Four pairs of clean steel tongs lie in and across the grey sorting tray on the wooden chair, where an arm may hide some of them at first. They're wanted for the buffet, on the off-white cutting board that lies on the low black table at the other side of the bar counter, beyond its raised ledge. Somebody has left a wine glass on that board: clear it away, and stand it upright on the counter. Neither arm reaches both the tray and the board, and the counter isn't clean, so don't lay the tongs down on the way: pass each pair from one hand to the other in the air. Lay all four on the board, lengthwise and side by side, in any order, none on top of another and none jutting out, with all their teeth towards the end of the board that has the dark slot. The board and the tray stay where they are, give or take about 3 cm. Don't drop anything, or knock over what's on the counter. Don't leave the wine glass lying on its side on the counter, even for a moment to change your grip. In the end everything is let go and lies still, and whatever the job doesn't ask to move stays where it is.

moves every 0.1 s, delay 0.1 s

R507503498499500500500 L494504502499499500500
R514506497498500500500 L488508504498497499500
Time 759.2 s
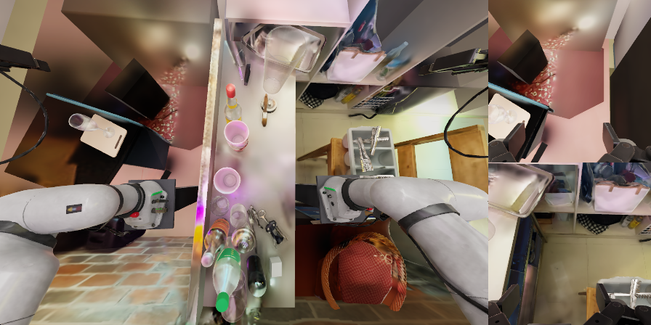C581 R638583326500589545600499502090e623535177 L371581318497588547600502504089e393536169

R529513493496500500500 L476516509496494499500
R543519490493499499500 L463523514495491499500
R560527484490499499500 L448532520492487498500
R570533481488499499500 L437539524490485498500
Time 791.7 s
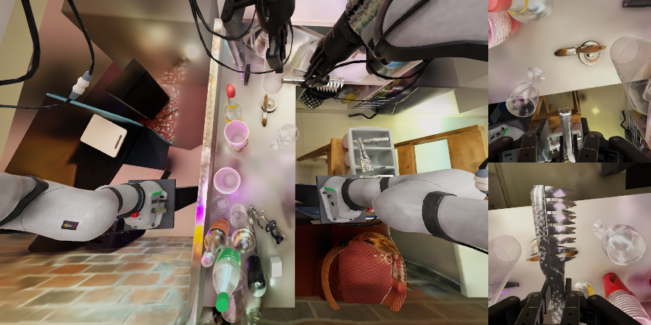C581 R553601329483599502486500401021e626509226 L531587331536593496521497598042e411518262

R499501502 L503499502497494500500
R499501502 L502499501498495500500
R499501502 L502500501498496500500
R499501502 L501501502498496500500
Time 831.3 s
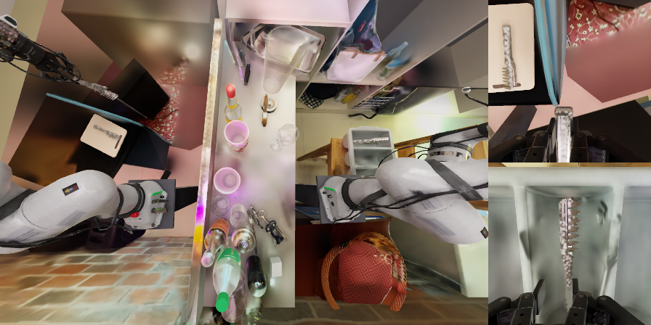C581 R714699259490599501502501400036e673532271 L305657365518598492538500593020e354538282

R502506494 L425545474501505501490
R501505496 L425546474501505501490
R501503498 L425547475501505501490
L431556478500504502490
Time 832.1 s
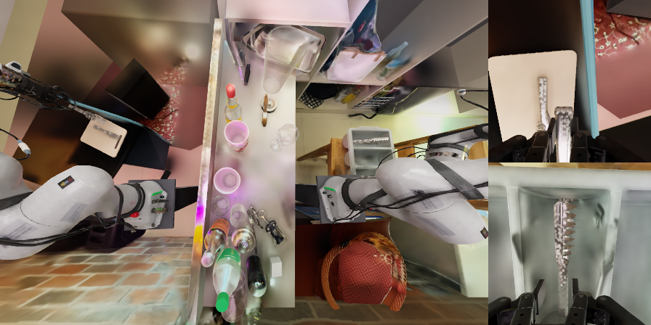C581 R715701257490599499504499400036e675534272 L268688348519598492541499591020e334563284

R499498500 L484566503500503502490
R499498500 L489549505500503502490
R499498500 L490534505501503502490
R499498500 L490517505501503502490
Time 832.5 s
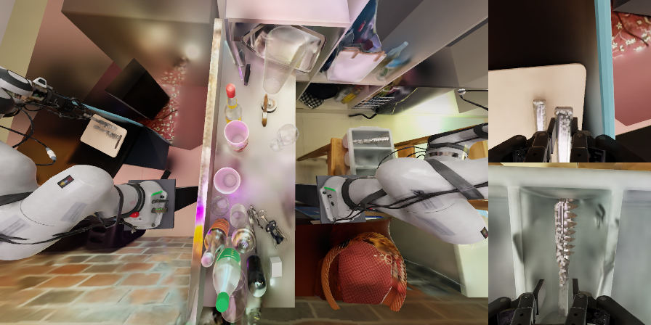C581 R715701257490599499504499400036e675534272 L266708347519598492542500591020e330579286

R499498499 L491505504501503502490
R498498499 L492499503501503502490
R498499500 L493498502501502502490
R498499500 L494499500
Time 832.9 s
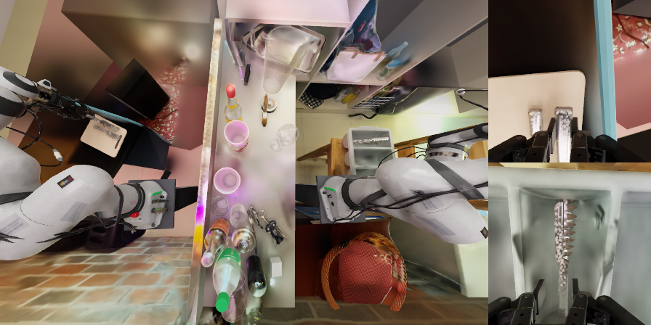C581 R715701257490599499504499400036e674534272 L265711348518598492542500591020e330583286

R498499500 L495499500
R498499500 L496500499
R498499500 L497500498
R498499501 L497500498
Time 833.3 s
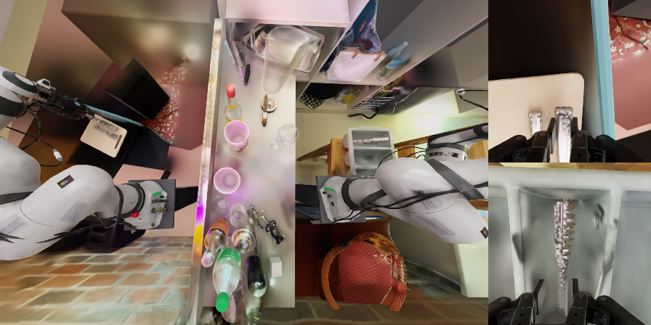C581 R715701257490599499504499400036e674534272 L264711348517598493543499590020e330583286

R499499501 L498500498
R500498501
R500498501
R500498501
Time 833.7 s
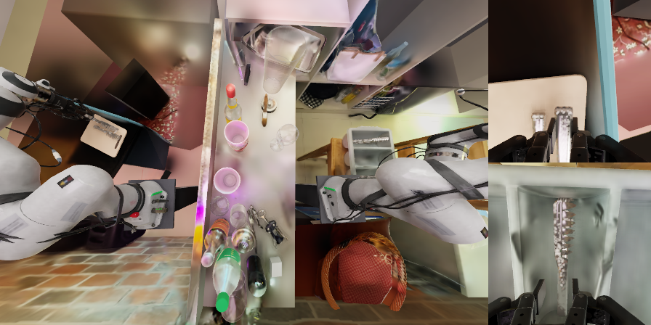C581 R714701257490599499504499400036e674534272 L263711348516598492543500590020e330583286

R500498501
R500498501
hold
hold
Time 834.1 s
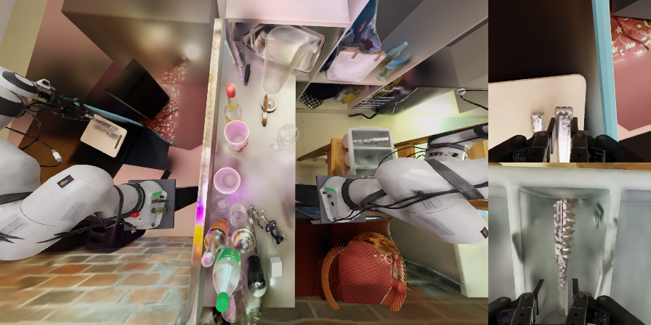C581 R715701257490599499504499400036e674534272 L263711348516598492544500590020e330583286

hold
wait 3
R499507499 L500507501499500499490
R498513498500501500500 L498515502
R496522497 L498522502499500498490
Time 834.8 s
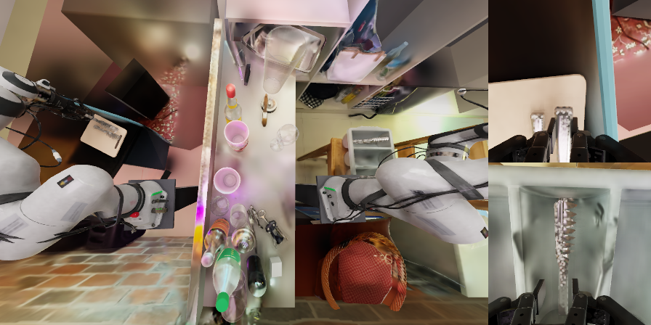C581 R714701257490599499504499400036e674533272 L263711348516598492544500590020e330584286

R496531496 L498527502
R497537495 L498525502
R499541494 L499520502
R503540496 L499514502
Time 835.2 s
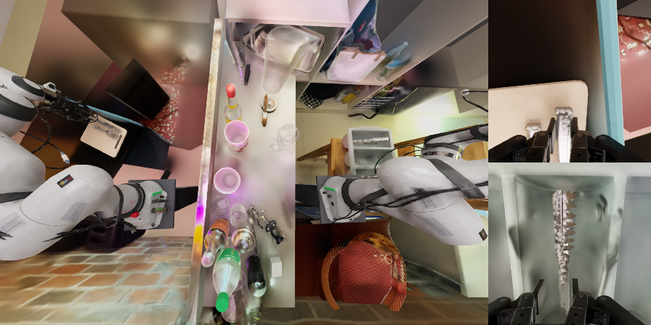C581 R712705257490599500502500400036e677536271 L263718348517598492544499590020e329590286

R504537497 L500509502
R505533498 L500504501
R504530499
R504527499
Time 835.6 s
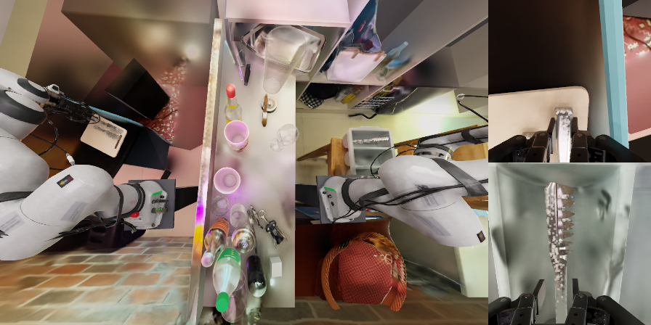C581 R711711256489599499503499400036e683541271 L262721348517598493544499590020e329595285

R503526500
R503522499 L502501500
R502519499
R502517499
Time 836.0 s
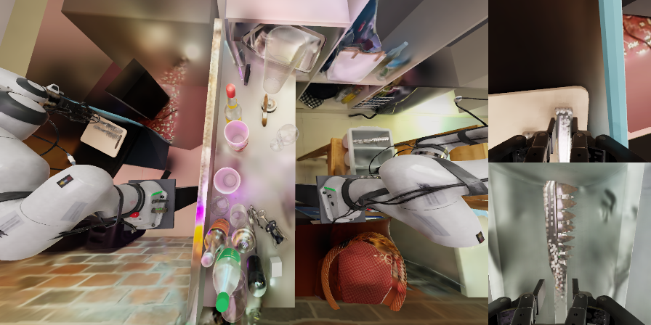C581 R712714257489599499503499400036e685544271 L262721348518598492544499590020e329596285

R502515499
R502515499
R502515499
R502514499
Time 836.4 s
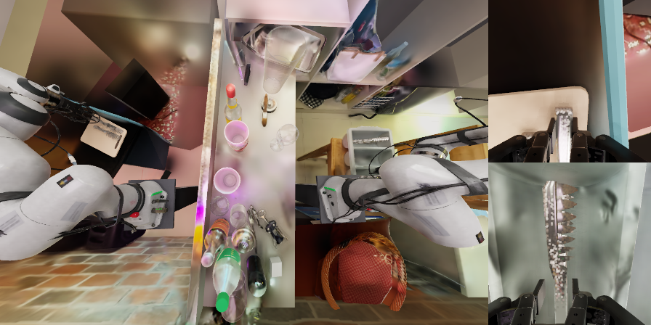C581 R712715257490599499503499400036e686545271 L263721349518598492544499590020e329597285

R501511498
R501507498
hold
R500498501
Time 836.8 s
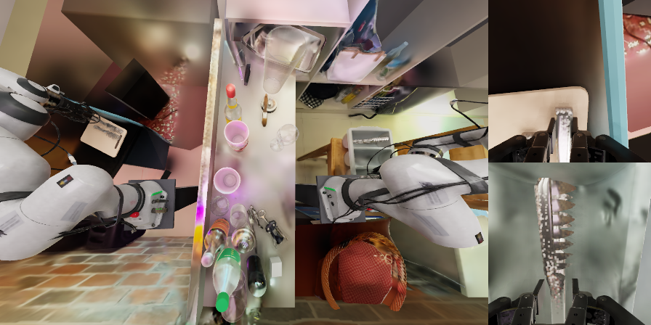C581 R712719256490599499503499400036e688548271 L263721349518598492544499590020e329597285

R500496502
R500495502
R499495501
R499495501
R499495501
R499495501
R499495501
R498496501
R497497500
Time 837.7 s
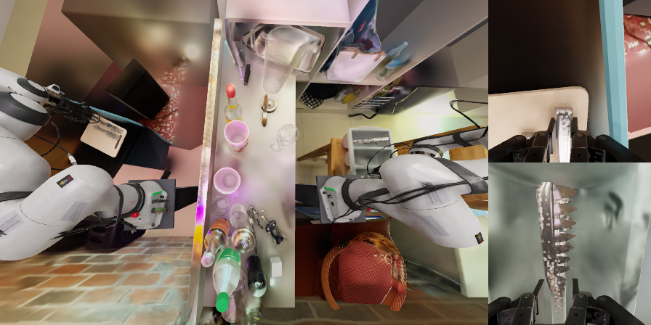C581 R713719256490600499503499400036e688549271 L263721349518598492543499590020e329597285

R496498499
R497499499
R498499500
hold
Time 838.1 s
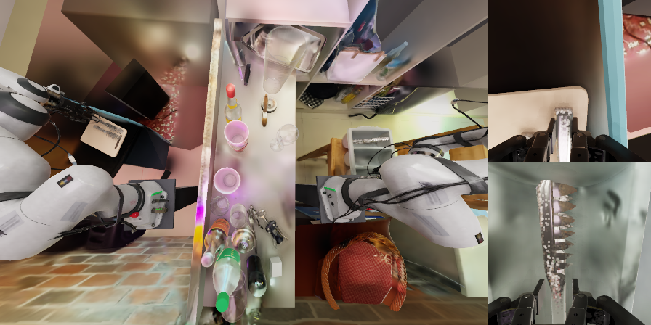C581 R712718256490599499503499400036e688548271 L263721349518598492544499590020e329597285

hold
hold
R500501501501501500465 L500499499499500500515
R500501501501501500465 L500499499499500500515
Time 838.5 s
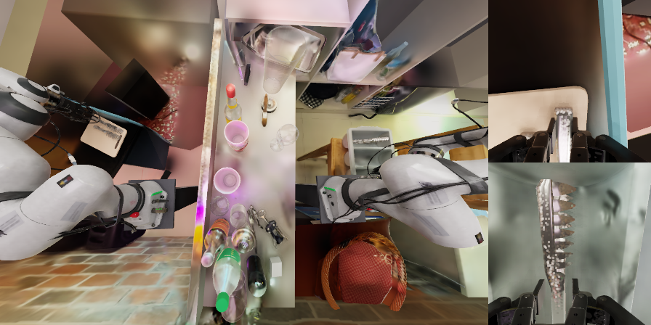C581 R712718256490599499503499400036e688548271 L263721349518598492544500590020e329597285

R500501501501501500465 L500499499499500500515
R500501500500500500479 L500499500500500500510
R500501500500500500480
R500501500500500500480
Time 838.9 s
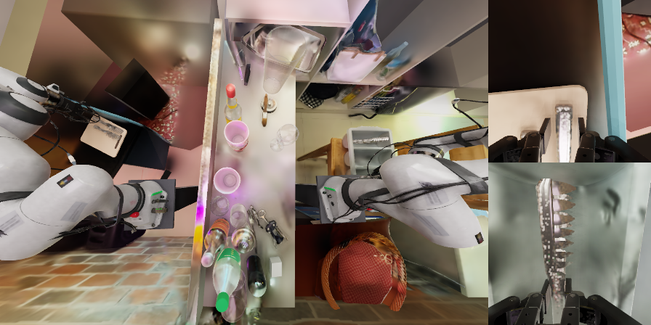C581 R712718256490599499502499400021e688548271 L263721349518598491543500590035e329596285

L500502499
L500502499
L500502499
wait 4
R501496500 L499495500
R501492500 L498490501
R501485500 L499479501
R501479500 L500470500
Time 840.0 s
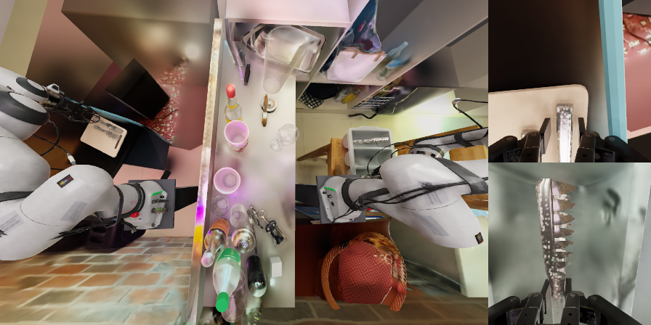C581 R712718256490600499502500400021e687547271 L263720349518598491543500590035e329595286

R499473499 L505458497
R498469499 L510449495
R498462499 L519438490
R498457500 L527431487
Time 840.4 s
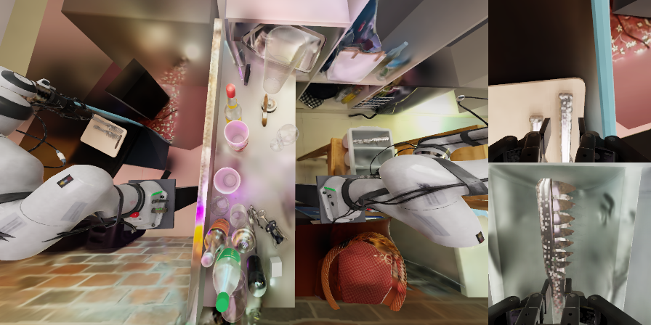C581 R713713256491600500503500400021e684543271 L263710349518598491543500590035e330585285

R498453500 L533428483
R497450500 L536427481
R496450500 L534435481
R496451500 L530443483
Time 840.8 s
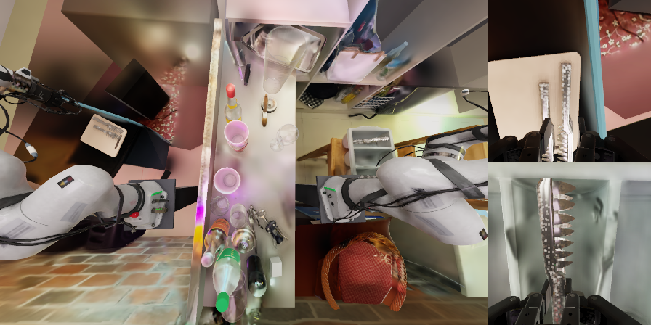C581 R713702256490600500503500400021e675534271 L270690346519598491544500590035e334563284

R495458501 L524457486
R495464501 L518469490
R495476501 L510483495
R496485500 L504493499
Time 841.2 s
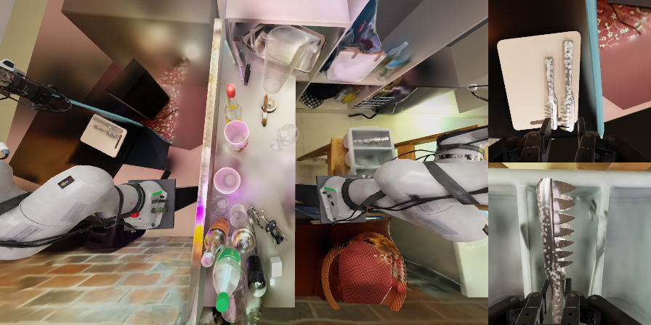C581 R713691257491600500503500400021e666526268 L277676342520598490544500590035e339548280

R498492499 L500499501
R500495498 L498501503
R501495498 L497500504
R501495499 L498499504
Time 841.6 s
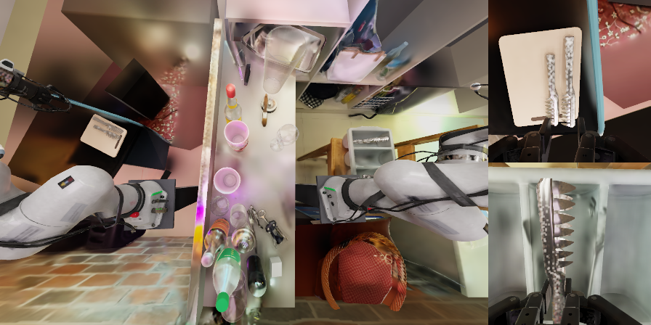C581 R712689256490600500503500400021e664524266 L278675341520598491544500590035e340546279

R501496501 L498498503
R500497502 L499498502
R500498501 L500498501
hold
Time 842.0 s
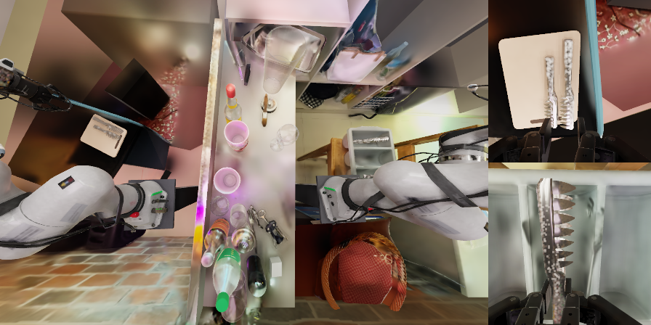C581 R712688256490600499503499400021e663523267 L277675342518598491544500590035e341546279

hold
hold
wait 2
R500494504 L506496502500499500506
R499488508 L512492505500499500506
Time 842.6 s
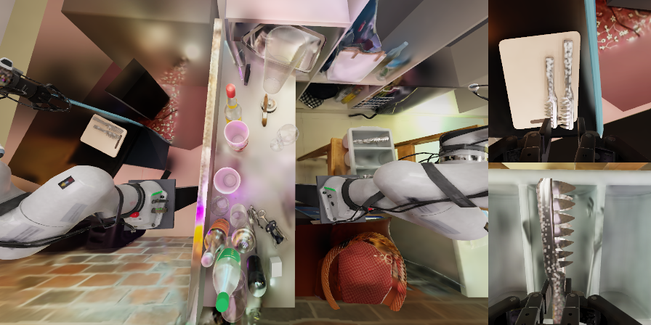C581 R712688256490600499502499400021e662522266 L277675342518598491543500590035e341546279

R497474518 L525483510500499500506
R495463527 L535476515
R489448540502501500490 L550466521500499500500
R484438549503502499490 L560458524500498499500
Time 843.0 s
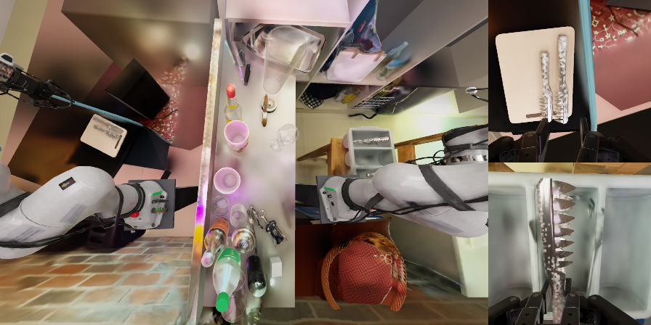C581 R712681259489599496503496400021e657519262 L283671345517598491542501591041e345542279

R478431557505503499490 L569453526
R473428562507503500490 L573450525500498498500
R469427565508503500490 L575449523500497498500
R469425564508503500490 L575449522500497498500
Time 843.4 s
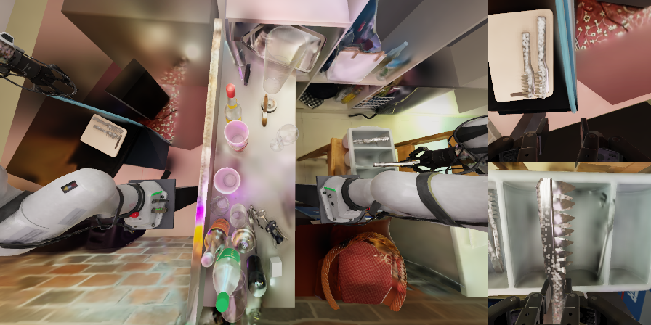C581 R706664273489599494502494400021e644511241 L301658354516598491541501591041e355533277

R469428562506503499490 L576450521501497498500
R469431559503503498490 L576451521501497498500
R468435556501502498490 L576452520501497497500
R468437555500502498490 L576453519500497497500
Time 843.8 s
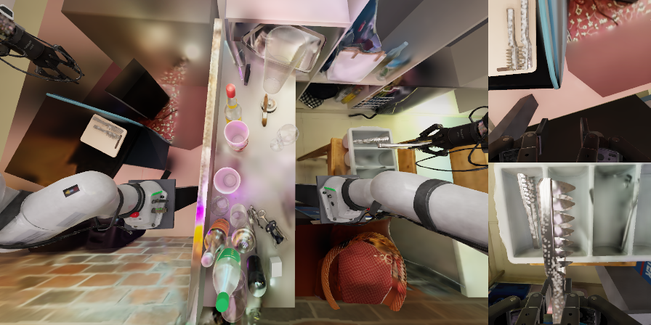C581 R694644292488599500499500400021e635511219 L323643362516598492538501592041e365525273

R464440557 L576453518500497497500
R458441561501503500490 L576453517500497498500
R451442562501503501490 L577453516500497498500
R446443562501503501490 L578453515500497498500
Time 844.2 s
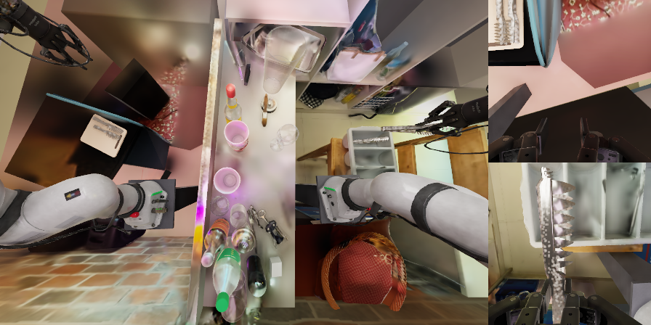C581 R683628306491600499497499400021e631513213 L346630368516598493535501594041e374519268

R440445559 L578454513500497497500
R436447556501502502490 L578455512500498497500
R429450551501502503490 L578455510500498497500
R425453548501502503490 L579455509500498497500
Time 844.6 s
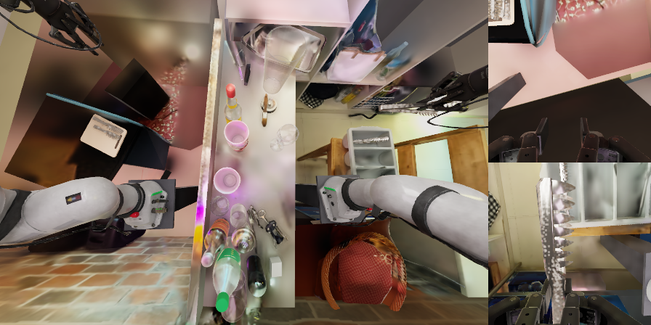C581 R667613320492600500494499400021e630513212 L369617372516599494533500594041e381516263

R419456543500502503490 L580455509500497497500
R415459538500501503490 L580455508499497498500
R410464532500501504490 L581456506499497498500
R407468528500501504490 L582457505499498497500
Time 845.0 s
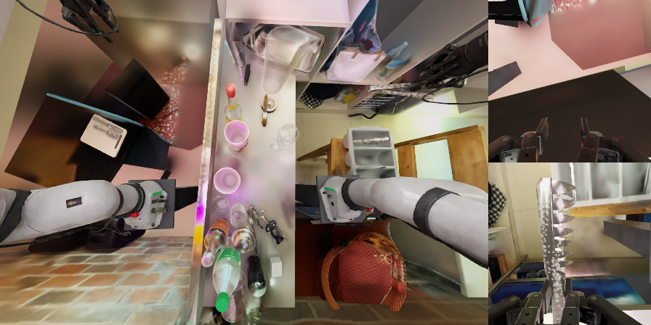C581 R645601330493600500492500400021e629512213 L393605373516599495530500595041e386514259

R405472522500501504490 L582459503499498497500
R403475518500501504490 L583461501499498497500
R400478514500501504490 L584464499499497497500
R398481510499501504490 L585466497499497497500
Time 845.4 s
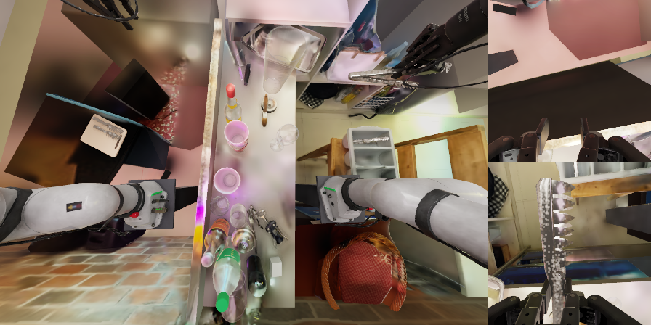C581 R621594335493600502489501401021e627512213 L418595373516599496527500596041e391513257

R397486505499501504490 L586470493499498497500
R396490501498500505490 L585473491499498498500
R398496497498500505490 L585478488498498498500
R400501494497500505490 L585482486498498498500
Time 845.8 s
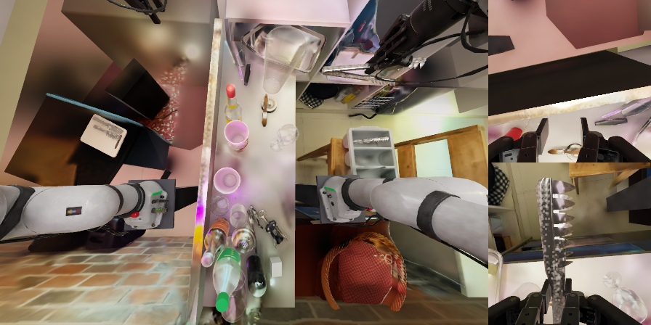C581 R595590333494600504486503401021e625512213 L444587369517599497524499597041e395513257

R411506493497500505490 L584487484498498499500
R419509493497500506490 L583492484498498499500
R434510496497499506490 L583496484
R446508499497499506490 L584499484499498499500
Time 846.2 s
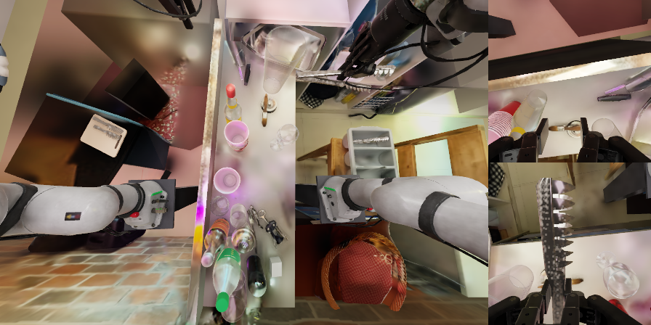C581 R575591328495600504485503401021e624512213 L470583359517598497521500598041e400514256

R459506503497499506490 L584500484
R467504506497499506490 L585501482500497499500
R471503507496498506490 L584502480
R472502507496498507490 L584503478500497498500
